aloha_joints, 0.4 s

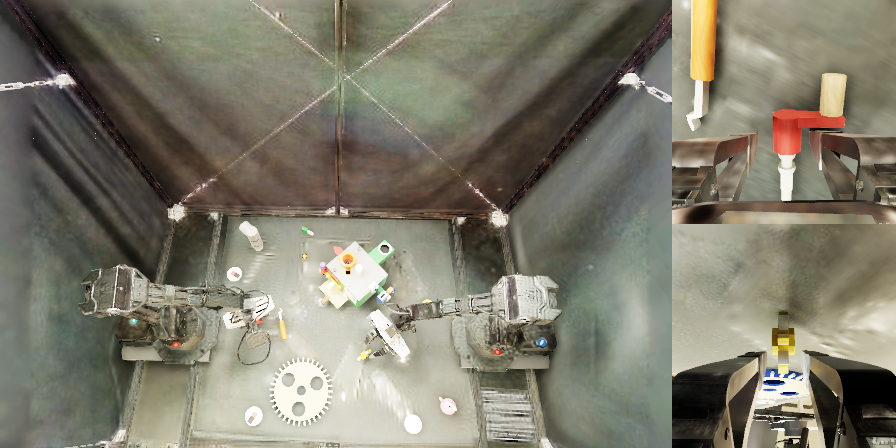R joints -6 2 49 72 25 75, -54 -104 49, -36 49 -79, -81 -59 0, 25. L joints 10 -11 58 2 37 73, 50 252 21, 3 -8 -100, -43 90 -9, 40. Camera -223 0 1250, 44 0 -90, 2 -100 1
[0.167, -0.192, 1.020, 0.032, 0.647, 1.272, 0.70, -0.111, 0.035, 0.861, 1.250, 0.442, 1.314, 0.44]

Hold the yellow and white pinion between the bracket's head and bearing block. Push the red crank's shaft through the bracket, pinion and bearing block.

[0.159, -0.187, 1.015, 0.044, 0.655, 1.255, 0.00, -0.105, 0.033, 0.859, 1.246, 0.435, 1.328, 0.00]
